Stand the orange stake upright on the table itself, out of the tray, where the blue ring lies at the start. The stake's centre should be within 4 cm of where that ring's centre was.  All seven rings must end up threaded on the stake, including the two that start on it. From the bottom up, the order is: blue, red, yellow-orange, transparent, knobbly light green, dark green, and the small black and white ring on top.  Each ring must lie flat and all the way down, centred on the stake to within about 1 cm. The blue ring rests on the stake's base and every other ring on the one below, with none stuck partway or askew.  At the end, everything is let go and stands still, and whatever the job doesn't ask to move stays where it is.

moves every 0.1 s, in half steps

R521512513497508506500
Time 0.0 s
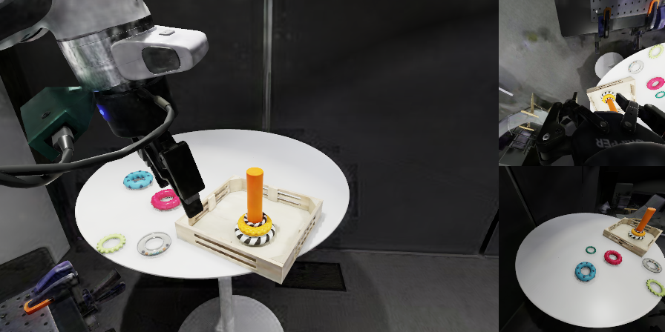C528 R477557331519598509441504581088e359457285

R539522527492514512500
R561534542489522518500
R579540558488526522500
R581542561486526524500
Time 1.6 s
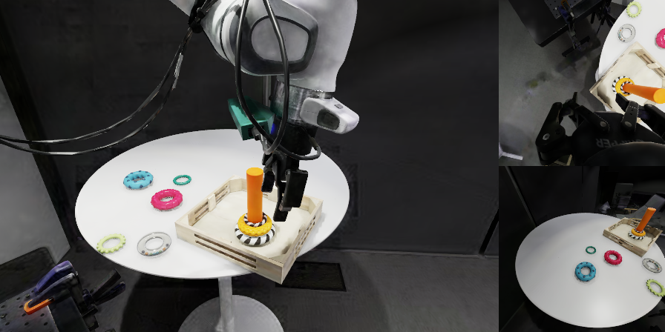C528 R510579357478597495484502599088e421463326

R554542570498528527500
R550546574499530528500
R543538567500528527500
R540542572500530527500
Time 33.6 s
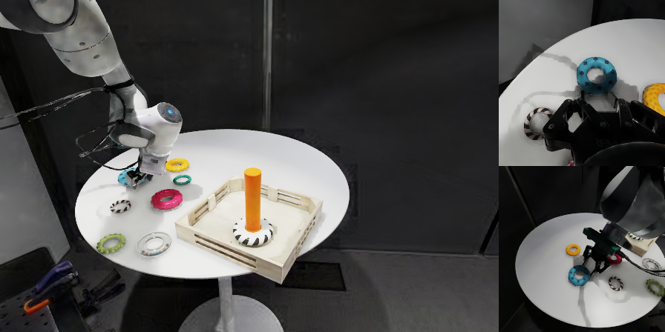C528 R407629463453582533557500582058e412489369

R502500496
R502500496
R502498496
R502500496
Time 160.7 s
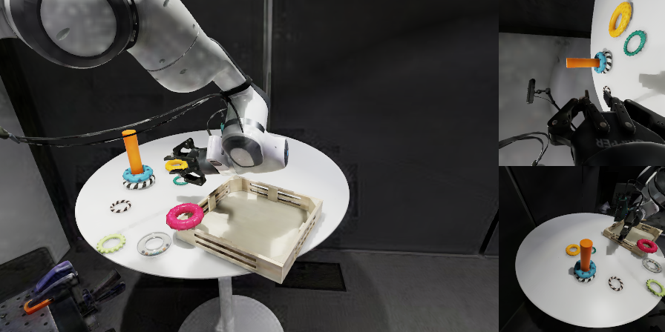C528 R442596434408525531523597490040e442498351

R566476427504484502500
R566478427504484502500
R568480429507484502500
R568482429507484502500
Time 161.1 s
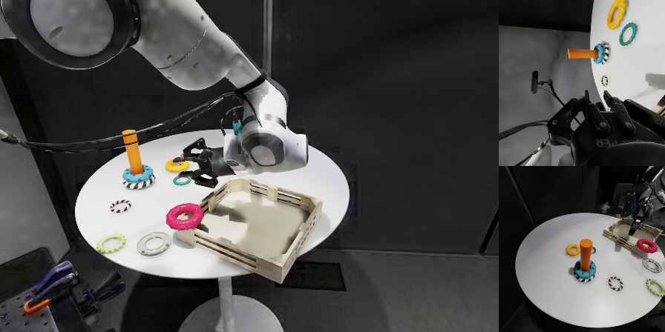C528 R452592423407526526524597490040e445499347

R568484429508484503500
R569488427507484504500
R570492429507484504500
R572496428507484504500
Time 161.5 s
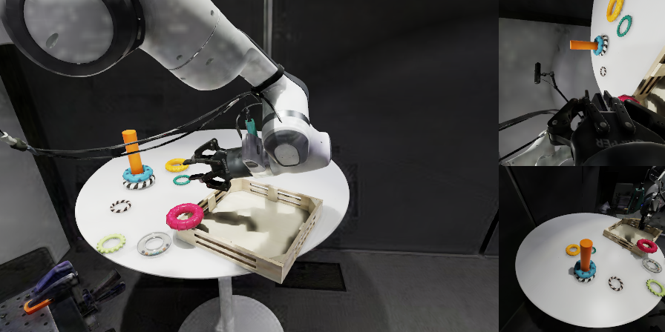C528 R461588412406526521525597491040e448500343

R570496429508484503500
R572504428508482503500
R572510428508480503500
R569514433506478503500
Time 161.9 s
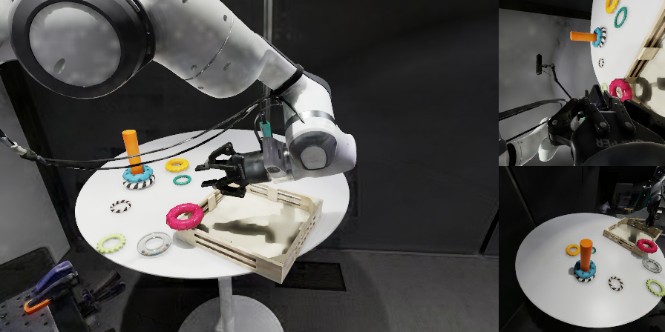C528 R471586400405526516525597493040e452506340

R550542454506480503500
R531566471507480504500
R512586489507484504515
R502594496507486504515
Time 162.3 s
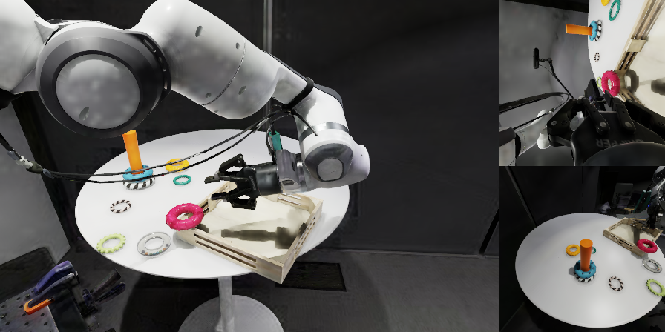C528 R475593396404525512525597494048e456515339

R497572500507488504511
R497562500507490502500
R499552501507490502500
R500548500506492500500
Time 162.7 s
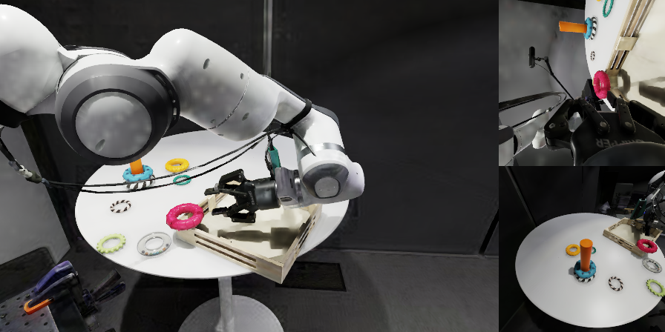C528 R474602396403524510523597494055e457523340

R500544500507492499500
R499542501507492499500
R499540501507492499500
R500538503507494499500
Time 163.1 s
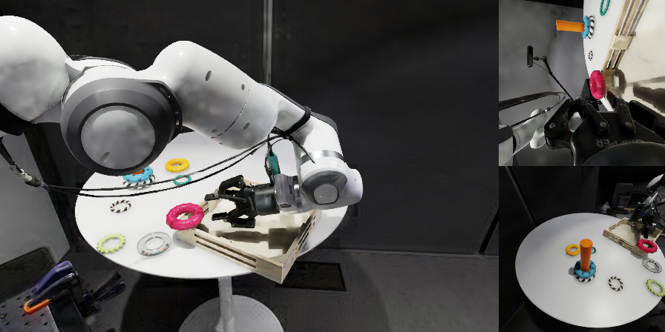C528 R474605395403524510523597494055e457526340

R498538504507494499500
R498538504507494499500
R498538504507494499500
R498532504507494499500
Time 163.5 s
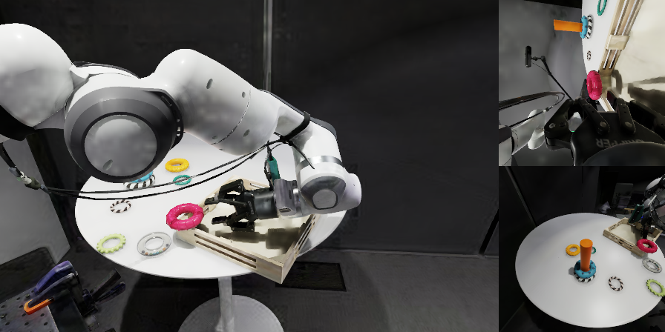C528 R474608395403524510523597495055e457529340

R500526503506494497500
R500522503506494497500
R500518503506492497500
R500516503506492500500
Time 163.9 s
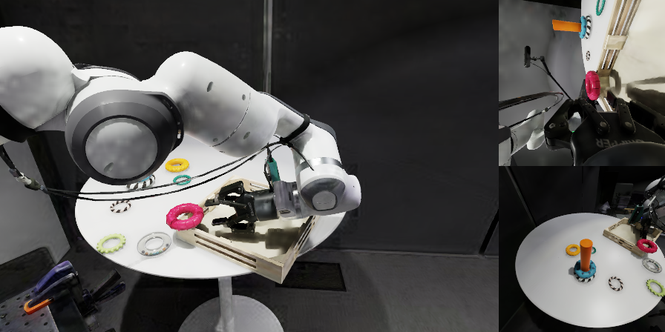C528 R474609395404524510524597495055e457530341

R500516503506492500500
R499514501506494500500
R499510499504496502500
R502502496
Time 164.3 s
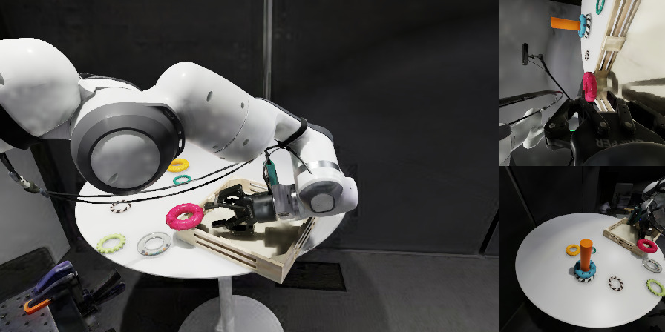C528 R473612396403524508524597497055e457533341

R504496496
R504492496
R503492497
R500494500
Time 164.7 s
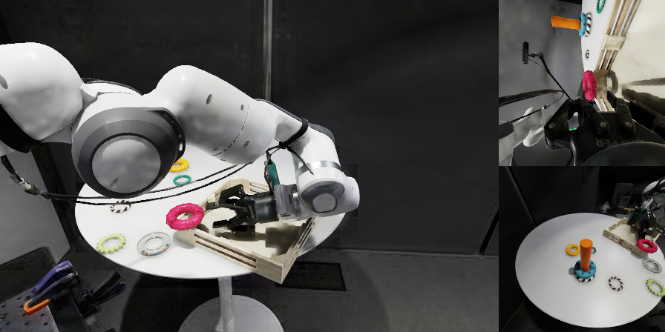C528 R474612396403524508524597498055e457534341

R499496501
R497496500
R497496500
R497496500
R496496501
R486498502
R476500503
R469502505
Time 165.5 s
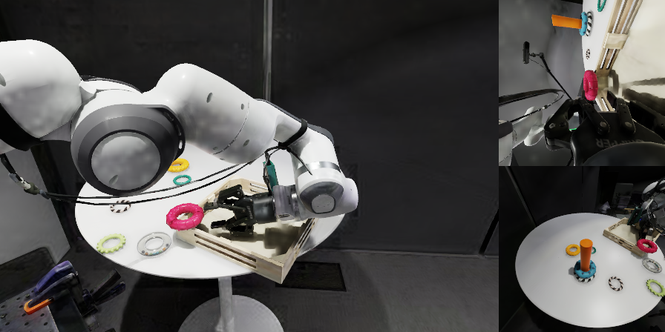C528 R473612395403523508523597498055e457533341

R469504507
R471504507
R473502506
R476502506
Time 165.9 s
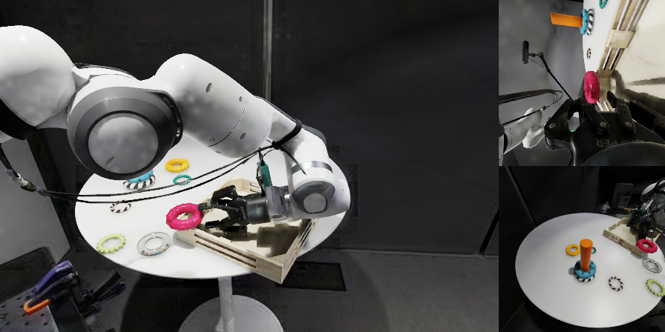C528 R469612396403522507522598498055e456529343

R477504505
R480504505
R486504505
R488504505
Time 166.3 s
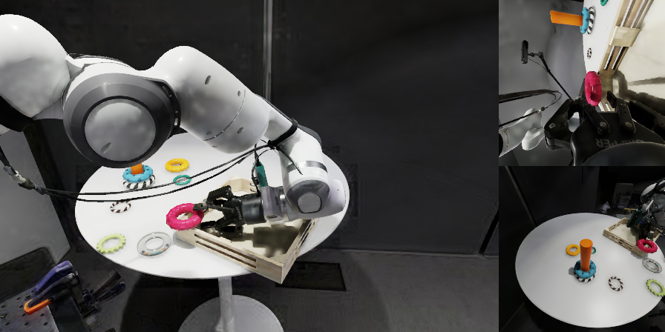C528 R466612396403522507522598498055e455526343

R491504505
R494504505
R496504507
R497504508
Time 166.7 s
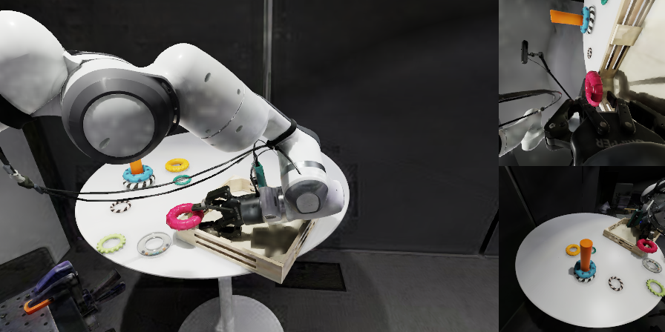C528 R466612395403522507522598498055e455524343

R497504508500502494483
R498502507500500497483
R497500506500500497460
R498500504500500500460
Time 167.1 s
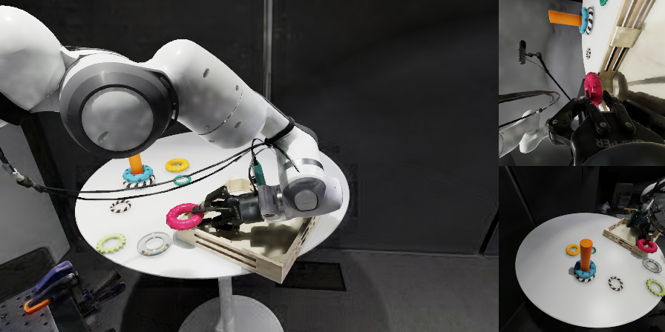C528 R465613396403524507524597498034e455523344

R500502500500502500462
R500502500500502500471
R501502499500502500471
R503500500500500500471
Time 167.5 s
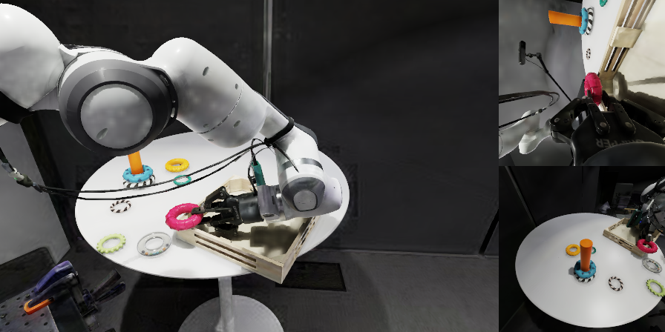C528 R465613396403524508524597498029e455523344

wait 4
R503502500
R503502500
R503502500
R503502500
R503502500
R501502501
R500502500
hold
R500502500500500500514
R500502500500500500511
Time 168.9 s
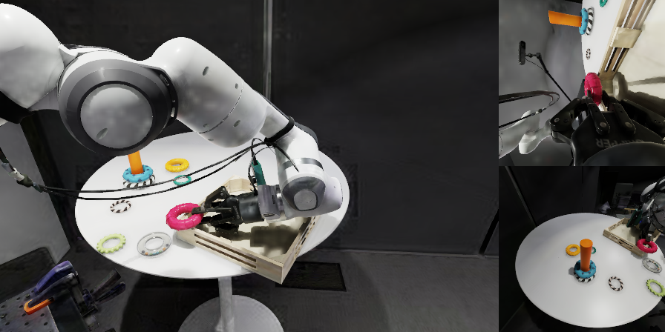C528 R465613397403524508524597498033e455523344

R504502499500500500511
R507502499
R507502499
R506502497
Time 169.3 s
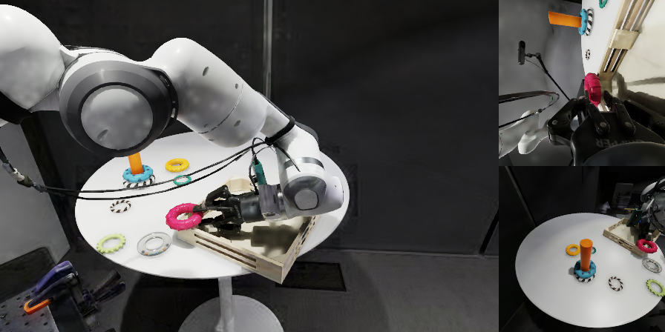C528 R466613397404525508525597498040e455523344

R503500497
R502500496
R499498496498500504460
R499498496498500504460
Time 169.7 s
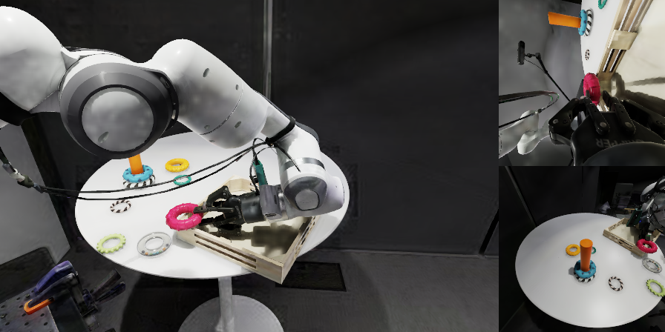C528 R466613397404525508525597498033e455523344

R499498496498500504464
R500498497499500501471
R500498500499500501471
R500498500499500501471
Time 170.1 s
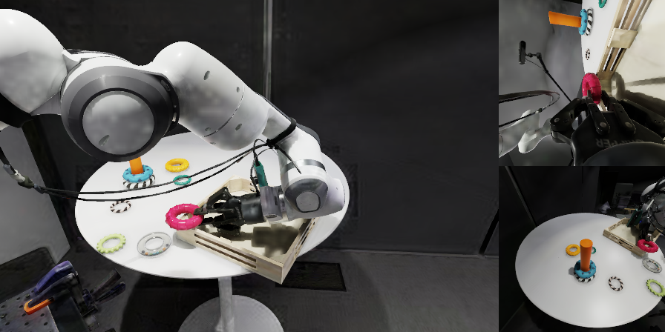C528 R466613396403524508524597498029e455524344

hold
hold
hold
hold
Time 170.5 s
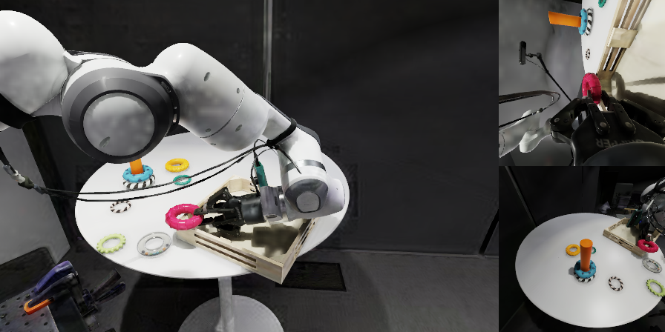C528 R466613396403524508524597498029e455524344

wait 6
R500476500
R500454500
R494428508
R490406515500502497490
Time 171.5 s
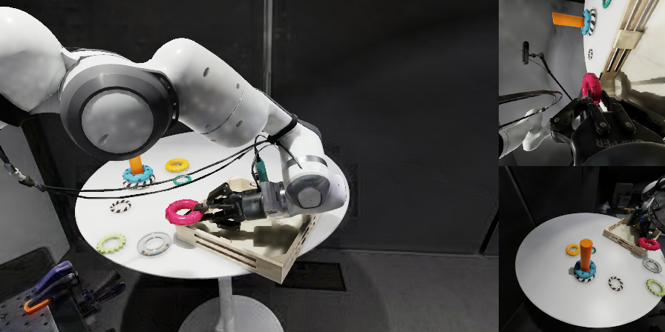C528 R467609397403523508523597498029e455522343

R466394543500508497490
R443386564499514499490
R422386586499520499490
R409394596497522497490
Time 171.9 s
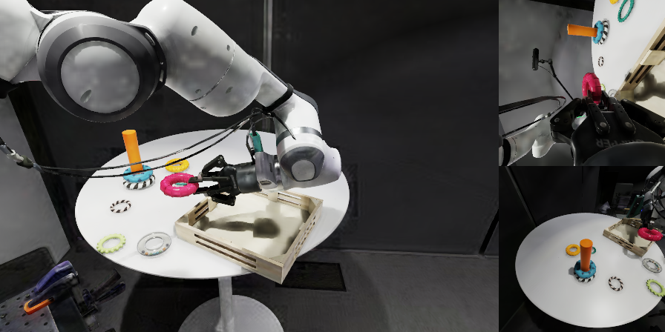C528 R462593406403522512522598498029e452510344

R409412590499522496490
R415428579499520496490
R423442569497520497490
R445462546497518497490
